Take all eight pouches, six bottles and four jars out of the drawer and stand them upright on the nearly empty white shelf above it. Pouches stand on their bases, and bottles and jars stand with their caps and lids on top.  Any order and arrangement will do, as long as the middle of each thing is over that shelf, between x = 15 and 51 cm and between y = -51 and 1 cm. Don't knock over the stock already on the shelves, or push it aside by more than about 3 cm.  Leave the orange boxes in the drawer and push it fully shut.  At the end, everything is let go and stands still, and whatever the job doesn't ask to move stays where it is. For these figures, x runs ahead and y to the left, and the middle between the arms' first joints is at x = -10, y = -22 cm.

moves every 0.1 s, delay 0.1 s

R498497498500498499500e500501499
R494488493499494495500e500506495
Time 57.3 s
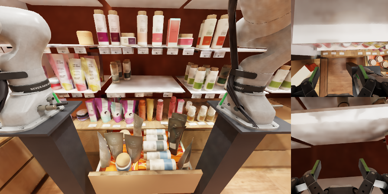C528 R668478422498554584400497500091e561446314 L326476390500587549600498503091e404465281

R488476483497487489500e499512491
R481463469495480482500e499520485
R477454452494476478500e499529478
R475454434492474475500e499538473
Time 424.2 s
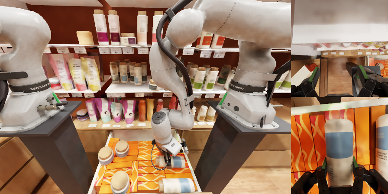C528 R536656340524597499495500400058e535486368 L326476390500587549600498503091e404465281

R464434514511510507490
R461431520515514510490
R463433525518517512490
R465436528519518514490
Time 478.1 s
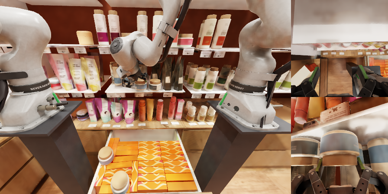C528 R494560429527566570407500536091e559430370 L326476390500587549600498503091e404465281

R501507499
R500507499
R500506499
R499505499
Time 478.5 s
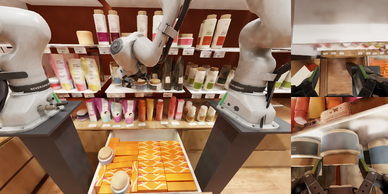C528 R495561429527566570407501536091e558431370 L326476390500587549600498503091e404465281

R499503499
hold
hold
R494487487
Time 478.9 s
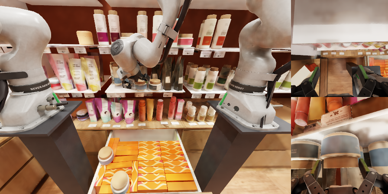C528 R494562428527567569407500536091e558431370 L326476390500587549600498503091e404465281

R490474475
R486468463
R486463455
R488464451
R495472463
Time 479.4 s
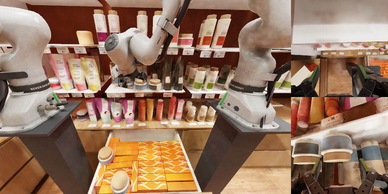C528 R488556418525567570406498534091e559430367 L326476390500587549600498503091e404465281

R497480463499501498500
R498486462499499498500
R497489456499498498500
R498498453500495498500
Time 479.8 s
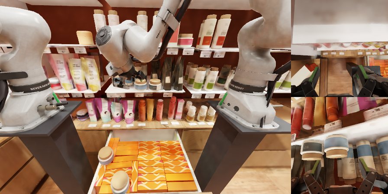C528 R485553408522567571405498531091e559429363 L326476390500587549600498503091e404465281

R500507452500492498500
R503516454500490498500
R506515468500492498500
R504521471501490498500
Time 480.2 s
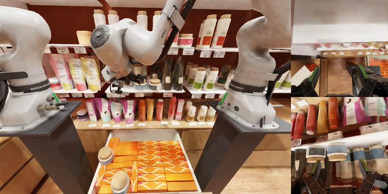C528 R483556394516567572403499523091e559429359 L326476390500587549600498503091e404465281

R502525472501488499500
R501529468501485499500
R502524473501488499500
R503525471501488499500
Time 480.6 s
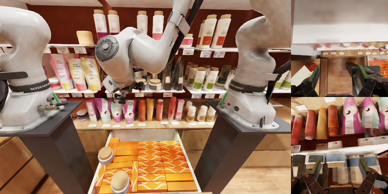C528 R483564386507567574401500510091e557431356 L326476390500587549600498503091e404465281

R501525470501487500500
R500528466501485500500
R502523472501488500500
R502524471501488499500
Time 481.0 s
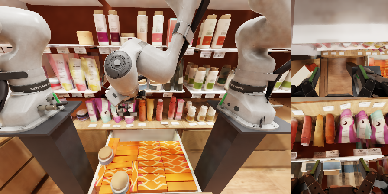C528 R483572377497567574400499497091e554434353 L326476390500587549600498503091e404465281

R501525470501487499500
R500528467501486500500
R501524473501488500500
R502525472501488500500
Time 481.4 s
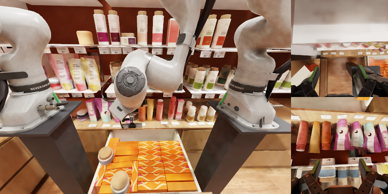C528 R483580368488567573401500484091e552438349 L326476390500587549600498503091e404465281

R501526470501487500500
R499528467501486500500
R500523473501489500500
R499524471501489500500e494517478
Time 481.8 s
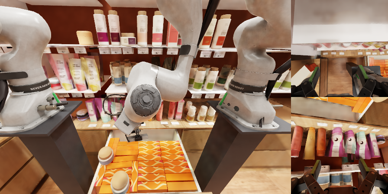C528 R483588359478568570404500471091e549442345 L326476390500587549600498503091e404465281

R496526469501488500500e493520477
R493529466502486501500
R493524474502488501500
R493526473502488501500
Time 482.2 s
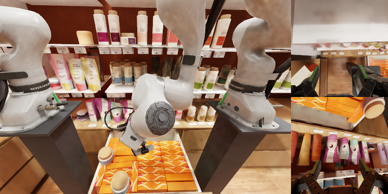C528 R484596350470568567409500459091e547447340 L326476390500587549600498503091e404465281

R493528472502487501500
R492530469501486501500
R493525475502489501500
R493526473502489501500
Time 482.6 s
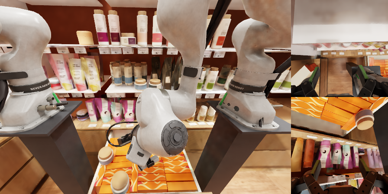C528 R484604341462568562415500448091e545453335 L326476390500587549600498503091e404465281

R492527471502488501500
R492530467501486501500
R493525473501489501500
R493527472501489502500
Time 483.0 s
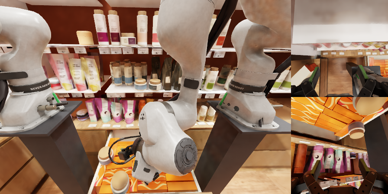C528 R483612332455568557421500438091e544460331 L326476390500587549600498503091e404465281

R492528470502488502500
R491531466501486502500
R492526472501488501500
R492528472501488501500
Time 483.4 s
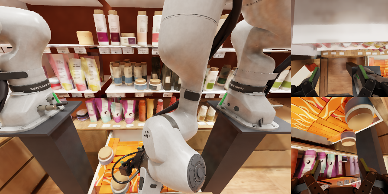C528 R483621323448568551429500429091e543467326 L326476390500587549600498503091e404465281

R490527474502488502500
R489526475502487502500
R490524477501488502500
R491518483501491502500
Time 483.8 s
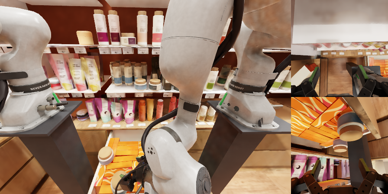C528 R482628316443568545438500421091e543474323 L326476390500587549600498503091e404465281

R489515489501492502500
R488512492501493502500
R487511494501493502500
R488510495501493502500
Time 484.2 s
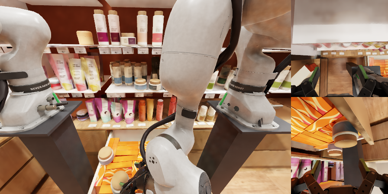C528 R481633313440568541444500417091e543479322 L326476390500587549600498503091e404465281

R489509495501494502500
R490509494501494502500
R490508494501494502500
R490508494501494502500
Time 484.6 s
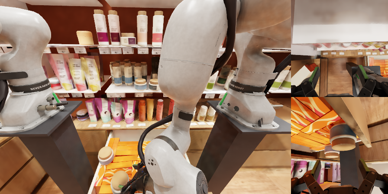C528 R479636312438568538448500415091e543482322 L326476390500587549600498503091e404465281

R491505495501496502500
R493502496501497502500
R493500497501498502500
R494499497
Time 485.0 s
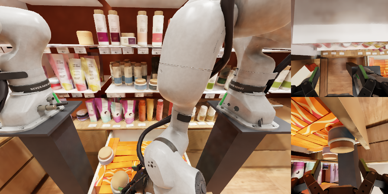C528 R479637312437568537449500414091e543484321 L326476390500587549600498503091e404465281

R494498498
R494498498
R495499498
R497500498
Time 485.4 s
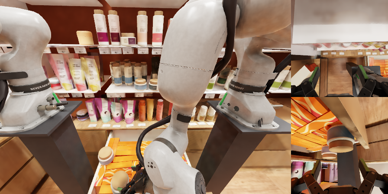C528 R477637312436567537450500413091e543484321 L326476390500587549600498503091e404465281

hold
hold
hold
hold
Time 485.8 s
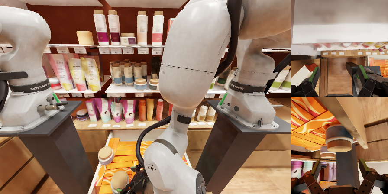C528 R477637311435567536451500413091e544485320 L326476390500587549600498503091e404465281

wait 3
R496506502
R492514504
R489521506
R487526507
R486527507
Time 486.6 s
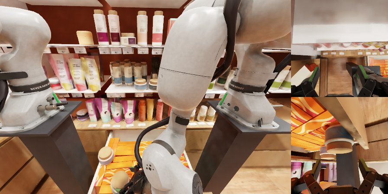C528 R475640312435566537451499413091e543488320 L326476390500587549600498503091e404465281

R486525506
R487520505
R488514504
R488509504
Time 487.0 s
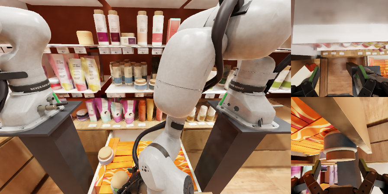C528 R472647314435566537450498414091e543495322 L326476390500587549600498503091e404465281

R489506504501498498500
R489505504501498498500
R489505505502498498500
R490505505502498498500
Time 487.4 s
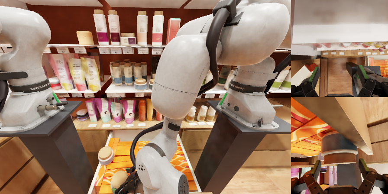C528 R469648315434566536450498413091e543497323 L326476390500587549600498503091e404465281

R493504503502499498500
R496503502
R498502501
R499502500502499498500
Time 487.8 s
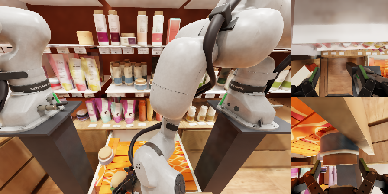C528 R467649316434566536450498413091e542498324 L326476390500587549600498503091e404465281

R499502501502499498500
R499502501502499498500
hold
R500501501500500498460
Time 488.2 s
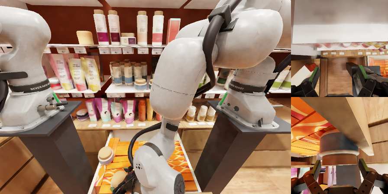C528 R467649316434566536451500413091e542499324 L326476390500587549600498503091e404465281

R501501500500500499460
R501500500500501499460
R501500499500501500460
R501500500500501500460
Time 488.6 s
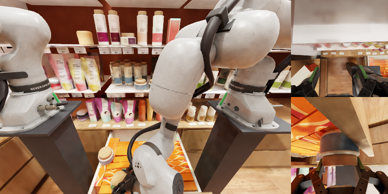C528 R467649316435567536452500412076e542499325 L326476390500587549600498503091e404465281

R501500500500501500460
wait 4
R501486501
R501473502
R501461515500502500490
R502449529500503500490
R504437544500507500490
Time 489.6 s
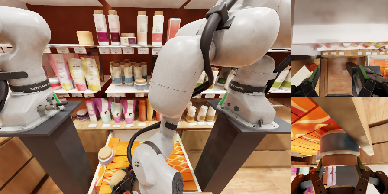C528 R466646318435567537451500413076e541495326 L326476390500587549600498503091e404465281

R507428554500511500490
R508440543500509501490
R512437543499513501490
R515434544499517501490
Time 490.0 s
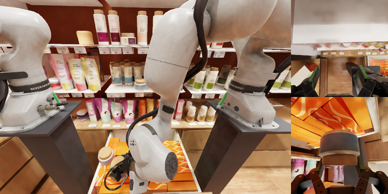C528 R465633330439567542444501417076e539482330 L326476390500587549600498503091e404465281

R517428549499520501490
R514439538500515502490
R514436541501515502490
R515434545501517501490
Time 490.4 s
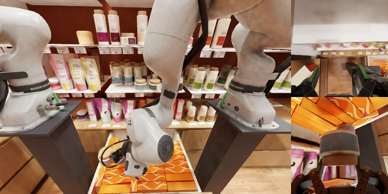C528 R466620341446568550432499427076e540469335 L326476390500587549600498503091e404465281

R516428552502519501490
R513439541502514501490
R513436544502515501490
R515433546502517501490
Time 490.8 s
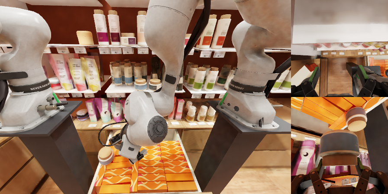C528 R467607352454568557422499438076e542458339 L326476390500587549600498503091e404465281

R515428552503519501490
R514439540503514501490
R515437542503515501490
R516435544502517501490
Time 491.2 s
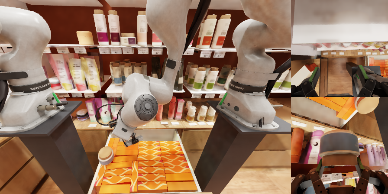C528 R467594364464569563413500450076e546448345 L326476390500587549600498503091e404465281

R516429550503519501490
R514440539503514501490
R515438541502515501490
R517436542502517501490
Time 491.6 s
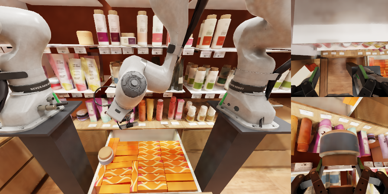C528 R467580375473568568407500464076e550440350 L326476390500587549600498503091e404465281

R516432549502519500490
R515428553503519500490
R514443539502514501490
R513454537502511501490
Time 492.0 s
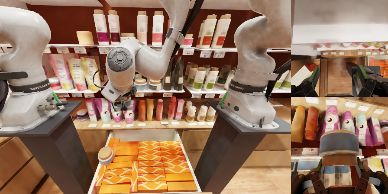C528 R468565389485568572402500480076e555433354 L326476390500587549600498503091e404465281

R513465536502509501490
R514471534502508500490
R512476540502506500490
R508479544502505500490
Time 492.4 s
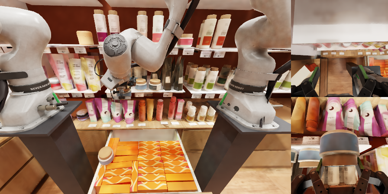C528 R468560399489568573401500486076e557431358 L326476390500587549600498503091e404465281

R505482541501503500490
R501484542
R498485543
R497486540
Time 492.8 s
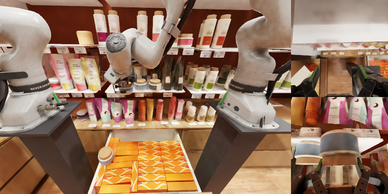C528 R469559411492568573401502488076e558430362 L326476390500587549600498503091e404465281

R496488538
R495490533503500502490
R495492528503499502490
R495493523503499502490
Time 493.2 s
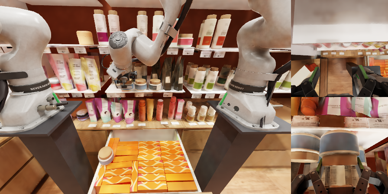C528 R469557421493569572401501489076e558431365 L326476390500587549600498503091e404465281

R495494518503499502490
R495496514503499502490
R495498511503499501490
R495500510
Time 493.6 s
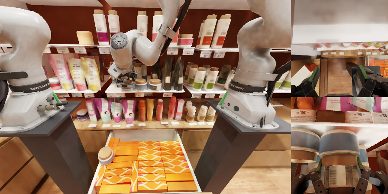C528 R469558425493569572401501489076e557432367 L326476390500587549600498503091e404465281

R496501510
R496501510502499502490
R496499510502500502490
R496496509503500502490e498501495
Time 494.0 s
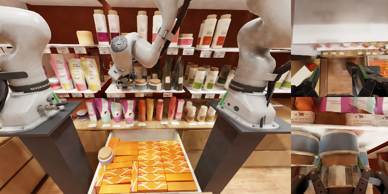C528 R468561426493569572401502488076e556433367 L326476390500587549600498503091e404465281

R497495507503500502490e499500494
R498495505503500502490
R498495504502500502490
R498495503502500502490
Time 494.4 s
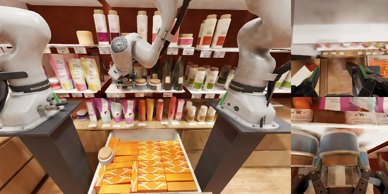C528 R468561427492568573401501488076e555433367 L326476390500587549600498503091e404465281

R498495503
R499495502
R499495501
R499497500
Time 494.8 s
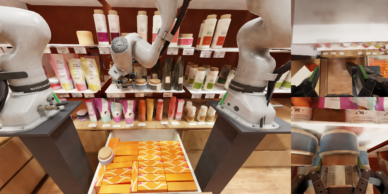C528 R468560428492567573401501488076e555434366 L326476390500587549600498503091e404465281

R500497500
R500498500
R501498500
hold
